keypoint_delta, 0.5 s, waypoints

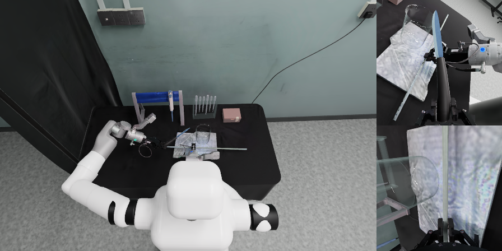R 26 1175 588, 3 74 67, -3 67 -74, 8. L -143 1062 549, 82 56 -4, 28 -47 -84, 23. Camera 1222, 0 84 54, 100 0 0

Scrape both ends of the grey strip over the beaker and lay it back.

R490513510497517482498506489 L491500502490515508497501492
